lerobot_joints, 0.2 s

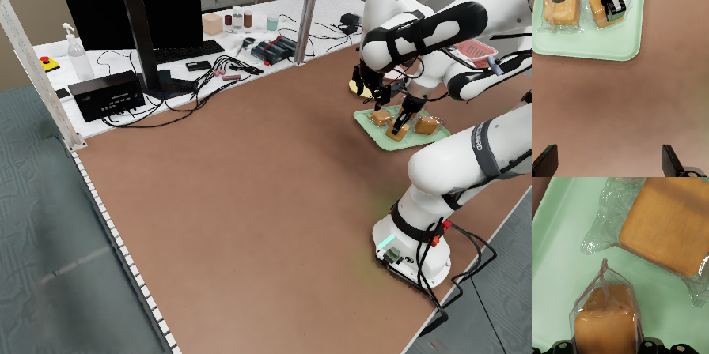R joints -84 -50 141 -95 36 132 35, 298 80 46, 3 -1 -100, 16 -99 1, 42. L joints -16 -28 -3 -155 -24 127 100, 338 351 253, -7 -30 -95, -97 25 0, 89. Camera -44 1165 767, 47 -48 -75, -63 -77 10
{"right_j1.pos": -84.0, "right_j2.pos": -50.0, "right_j3.pos": 141.3, "right_j4.pos": -94.5, "right_j5.pos": 36.4, "right_j6.pos": 131.6, "right_j7.pos": 34.7, "right_grip.pos": 47, "left_j1.pos": -16.5, "left_j2.pos": -27.7, "left_j3.pos": -3.0, "left_j4.pos": -154.6, "left_j5.pos": -23.6, "left_j6.pos": 126.6, "left_j7.pos": 100.0, "left_grip.pos": 100}

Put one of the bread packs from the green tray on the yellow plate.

{"right_j1.pos": -83.6, "right_j2.pos": -49.2, "right_j3.pos": 141.1, "right_j4.pos": -95.7, "right_j5.pos": 36.7, "right_j6.pos": 132.1, "right_j7.pos": 34.0, "right_grip.pos": 47, "left_j1.pos": -16.5, "left_j2.pos": -27.7, "left_j3.pos": -3.0, "left_j4.pos": -154.6, "left_j5.pos": -23.6, "left_j6.pos": 126.6, "left_j7.pos": 100.0, "left_grip.pos": 100}
